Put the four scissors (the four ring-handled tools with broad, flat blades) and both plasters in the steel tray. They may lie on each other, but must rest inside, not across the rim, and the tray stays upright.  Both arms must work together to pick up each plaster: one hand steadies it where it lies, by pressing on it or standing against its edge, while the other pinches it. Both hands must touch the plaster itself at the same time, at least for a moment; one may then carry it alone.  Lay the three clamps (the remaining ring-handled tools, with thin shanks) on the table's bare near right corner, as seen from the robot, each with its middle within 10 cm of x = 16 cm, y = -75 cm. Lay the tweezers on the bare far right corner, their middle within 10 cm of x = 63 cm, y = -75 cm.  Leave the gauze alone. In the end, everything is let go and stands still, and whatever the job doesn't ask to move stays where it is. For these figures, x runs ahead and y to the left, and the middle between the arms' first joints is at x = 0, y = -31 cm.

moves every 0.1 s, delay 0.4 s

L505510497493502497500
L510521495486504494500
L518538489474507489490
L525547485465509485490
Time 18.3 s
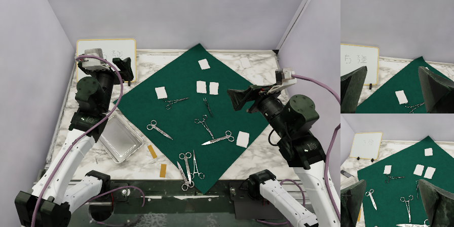C561 R557651355459507591588529538088 L457649383508486599596476489088

L531551480459508482485
L534557478454506480492
L535565475450502481488
L534568473448499482492
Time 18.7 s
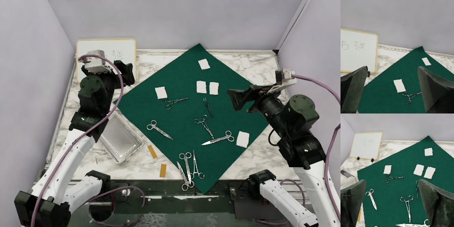C561 R557651355459507591588529538088 L458658381510502599595470491082

L533566471448494484487
L533562470448490486492
L532559470449485489488
L531556470450482492492
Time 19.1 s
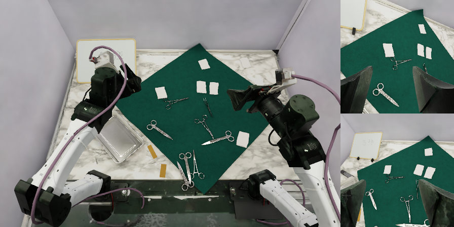C561 R557651355459507591588529538088 L466672378517536592589455501069

L530556469452478497481
L529554469453475501485
L527551471458475505490
L525548472462475507500
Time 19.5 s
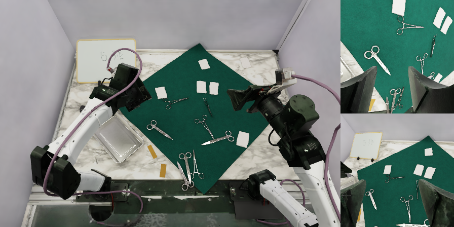C561 R557651355459507591588529538088 L477697370518580558582456536052

L516536478472479507500
L509525483480484506500
L504514490490490503500
L502508494495494501500
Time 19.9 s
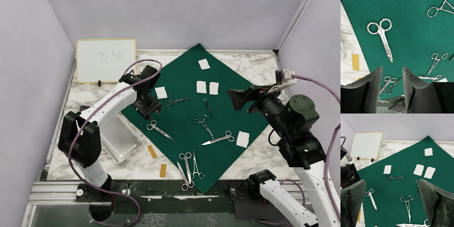C561 R557651355459507591588529538088 L487717364507598519572482567035

L502503496497497500500
L501503495497498500500
L500503494497499501500
L500503494497499501500
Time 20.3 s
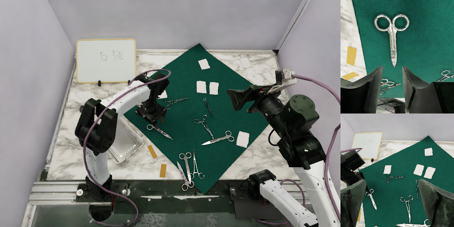C561 R557651355459507591588529538088 L490727360499600501563500578035

L499503494497500501500
L499503493497500502500
L499503494497500502500
L499502495
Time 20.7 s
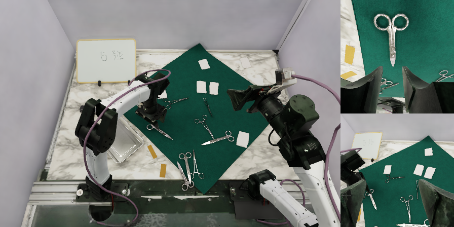C561 R557651355459507591588529538088 L490727360500600501561499580035

L499501496
L498500497
L498499497
L499499498
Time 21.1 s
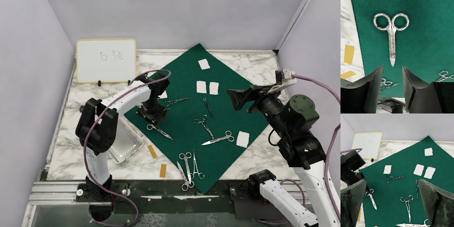C561 R557651355459507591588529538088 L490728360500600500560500580035

L499499498
hold
hold
hold
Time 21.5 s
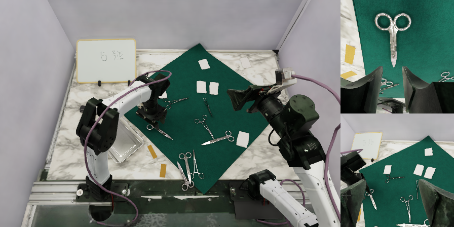C561 R557651355459507591588529538088 L490728360499600499560501580035

hold
L500504503
L500510504500501499500
L500512504
L500515504
L501515505
L502515506
L502515507
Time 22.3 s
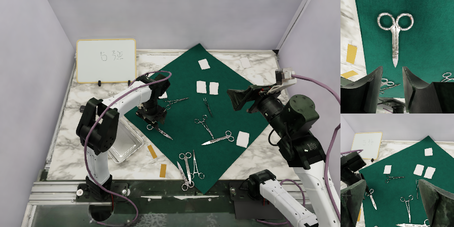C561 R557651355459507591588529538088 L490729359498600498560503580035

L502516507
L502515507
L502515506
L503514507
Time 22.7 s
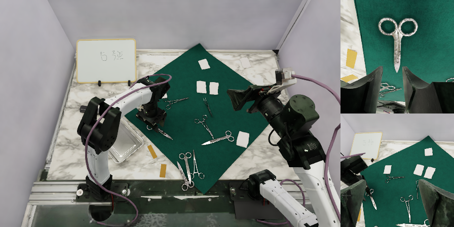C561 R557651355459507591588529538088 L490733358498600497560504580035

L502514507
L502514507
L502514506
L502514506
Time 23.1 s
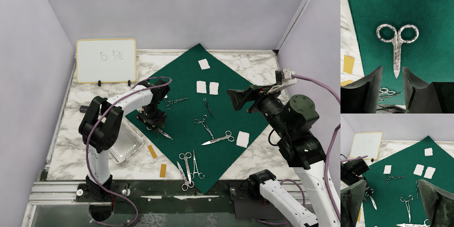C561 R557651355459507591588529538088 L490737358498600497560504580035

L502513506
L502510506
L502507506
L501506506
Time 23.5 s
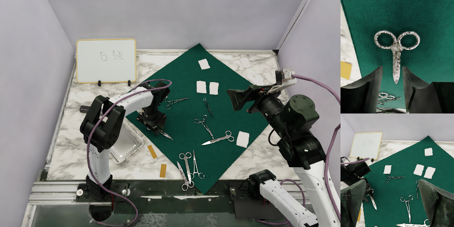C561 R557651355459507591588529538088 L490740358498600497560504580035

L501505505
L501505505
L501505504
L500505503
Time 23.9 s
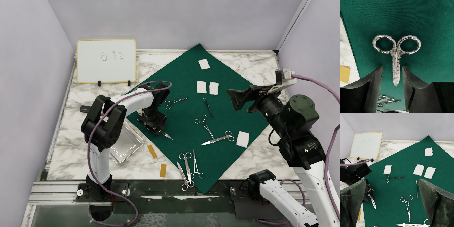C561 R557651355459507591588529538088 L490742358498600497560504580035

L499505502
L499505502
L498505501
L498505501
L498504501
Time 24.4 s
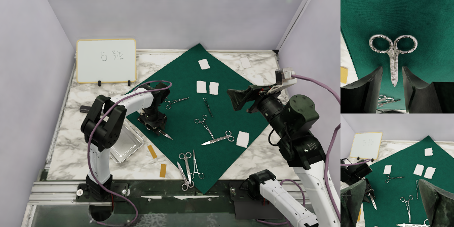C561 R557651355459507591588529538088 L491742359500600497561502579035

L498504501
L498504501
L498505501
L498504501
L498504501
L498504501501500502465
L498504501501500502465
L496504498500500503478
L494504495498500504489
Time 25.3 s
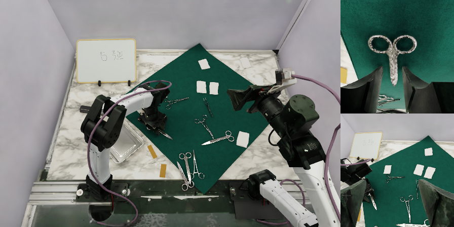C561 R557651355459507591588529538088 L491742359500600497561502579035

L493504495498500504489
L493504496498499504489
L496498499499500503490
L498492500499500503490
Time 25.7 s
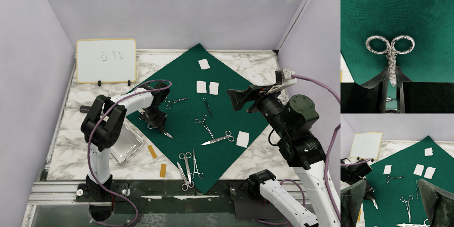C561 R557651355459507591588529538088 L492742360502600500561499579012

L498476500499500503490
L497459500499500503490
L496441499
L499426501
L500437500
L499450497
L498463495
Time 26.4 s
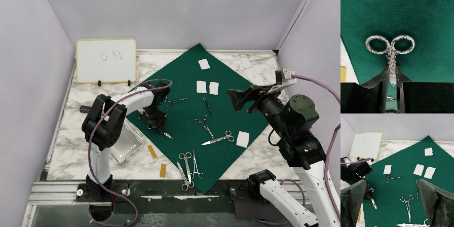C561 R557651355459507591588529538088 L491740360499600497561503579012

L499468498503500498490
L501469501505499497490
L502469503505499497490
L503471504506500497490
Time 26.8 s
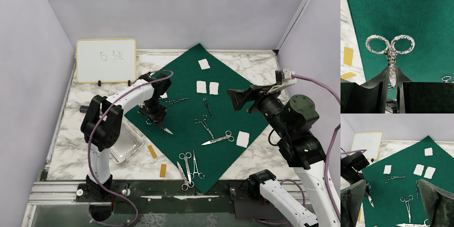C561 R557651355459507591588529538088 L491730360497600495561506579012

L503478504505499497490
L501489502503499499490
hold
L500504500
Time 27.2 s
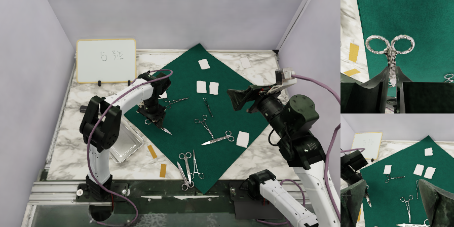C561 R557651355459507591588529538088 L490727360497600495561506579012

L501505501
L501504501
L501504501
L501504501
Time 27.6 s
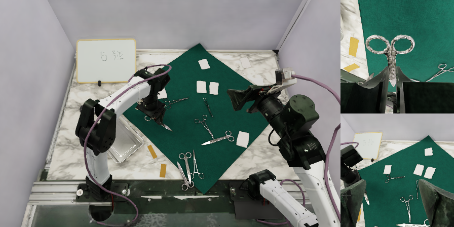C561 R557651355459507591588529538088 L490721360499600499561501579012

L501504501
L501504501
L501504501
L501504501
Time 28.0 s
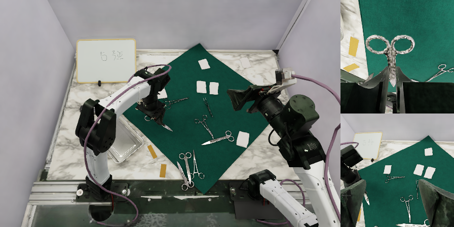C561 R557651355459507591588529538088 L490721360499600499561501579012

L501504501
L501502501
hold
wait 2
L488500497500502499490
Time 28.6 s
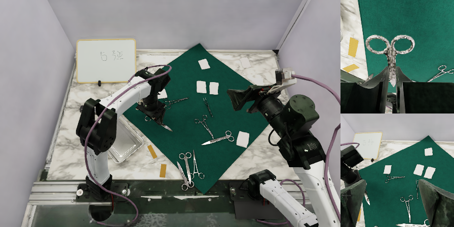C561 R557651355459507591588529538088 L490722360499600498561502580012

L475501495500503500490
L451501490499506500490
L432497486500508499490
L420491486502510498490
L418490485503513497490
L426498484503515498490
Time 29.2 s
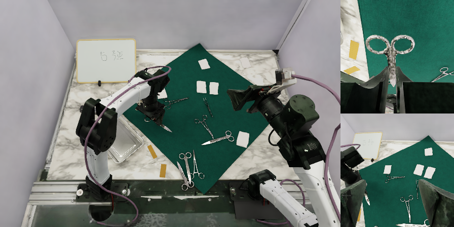C561 R557651355459507591588529538088 L490724360499600498562502579012

L432507483502517498490
L454522486501515499490
L472532490501512499490
L489536496502509499490
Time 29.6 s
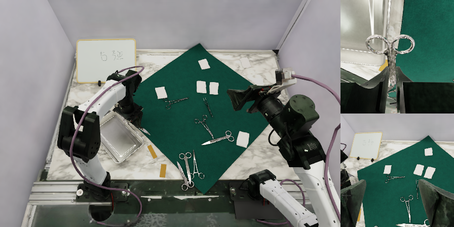C561 R557651355459507591588529538088 L464724357498600497563503577012

L497537499503507498490
L499533502503505498490
L499529502502503499490
L500518502
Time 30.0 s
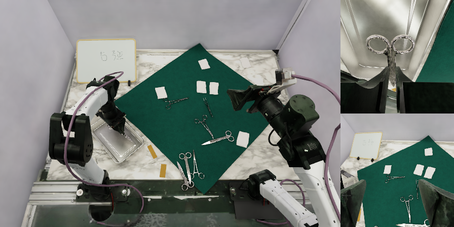C561 R557651355459507591588529538088 L449729353498600495569505572012

L500510501
L499505498501501499514
L499504495499501499510
L499504493499501499509
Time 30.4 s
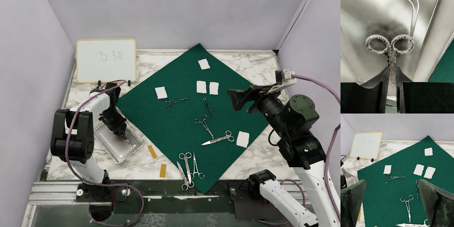C561 R557651355459507591588529538088 L448739353498600497573503569012

L499504493
L499503493
L499501497
hold
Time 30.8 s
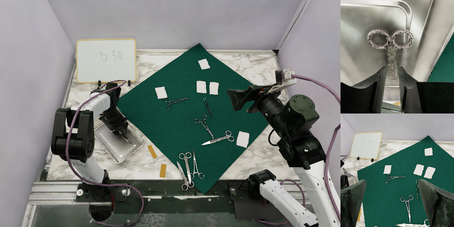C561 R557651355459507591588529538088 L448740354499600499573502569023

hold
hold
hold
hold
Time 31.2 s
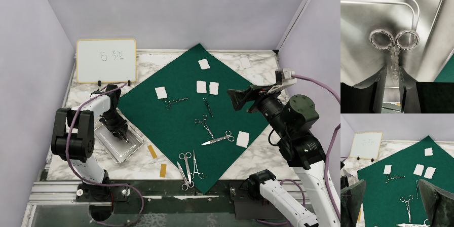C561 R557651355459507591588529538088 L448741352498600497573503568022

hold
hold
hold
hold
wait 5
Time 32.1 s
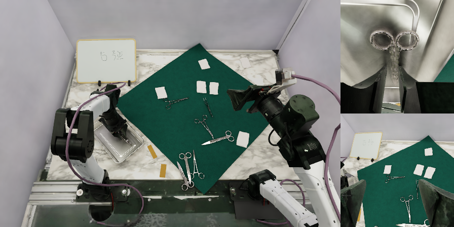C561 R557651355459507591588529538088 L448741353499600498573502568022

L501479499
L500458499
L509453497500501500506
L517455495500503500506
L537474478498506500500
L553487465496508500500
L564493460496509500500
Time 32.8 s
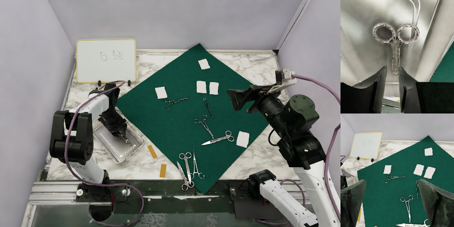C561 R557651355459507591588529538088 L448736353499600499573501568023

L564497458497508501500
L562500458496505501500
L562501459497504502500
L561501460497504502500
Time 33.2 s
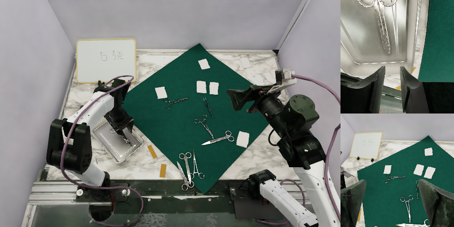C561 R557651355459507591588529538088 L459727348500600502580499561027

L562500461498504502500
L564500465498504502500
L567499468499503502500
L565500470499503502500
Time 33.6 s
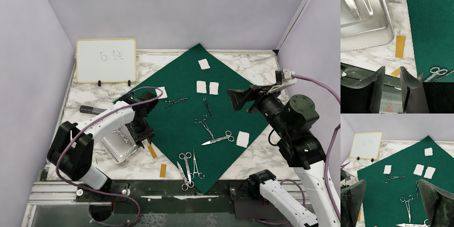C561 R557651355459507591588529538088 L480727335501600501587499549027

L561501470499502502500
L543508479499501503500
L527514486
L512519494500498503500
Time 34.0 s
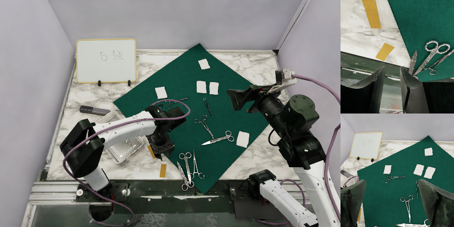C561 R557651355459507591588529538088 L499726322501600499592500539027

L508520499
L506516501
L503514500
L502512499
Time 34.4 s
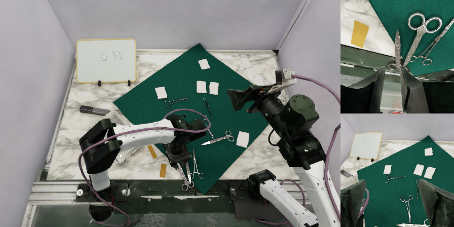C561 R557651355459507591588529538088 L511728314499600498594501535027

L501511498500499503500
L500511498499499503500
L499511498499500504500
L499509498499500503500
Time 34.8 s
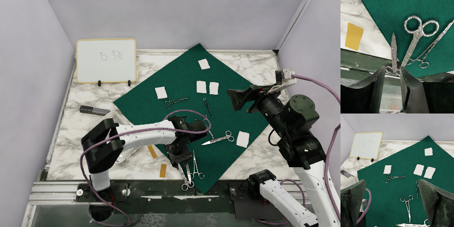C561 R557651355459507591588529538088 L513730315501600499593499536027

L500506498
hold
hold
hold
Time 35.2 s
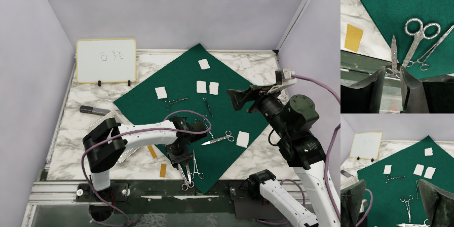C561 R557651355459507591588529538088 L513732315499600498593501537027

hold
hold
L501503497
L502506493501501501500
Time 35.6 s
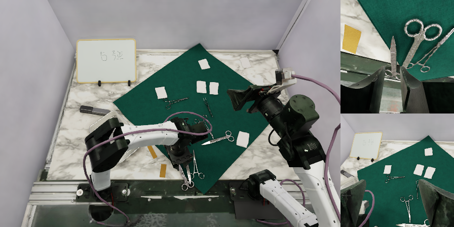C561 R557651355459507591588529538088 L513733315499600498593502536027

L502509494
L502511496
L500512500
L500512502
L500512502
L501512502
L501512502
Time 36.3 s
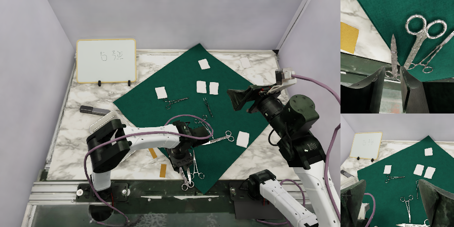C561 R557651355459507591588529538088 L514735312498600499594502535027

L501512502
L501512502
L501511502
L501508502
